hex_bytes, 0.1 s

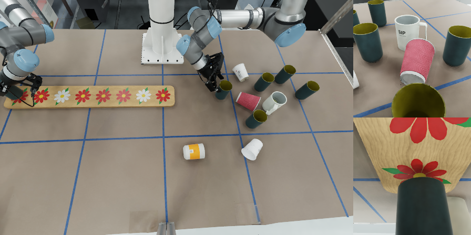R -815 701 464, -82 58 -5, 6 -1 -100, 68. L 274 716 520, 71 66 -22, -30 0 -95, 88. Camera 810, 4 91 41, 100 -5 0

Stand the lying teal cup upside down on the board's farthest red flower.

8217FF81B800800800AFD8037FF84180080080000E
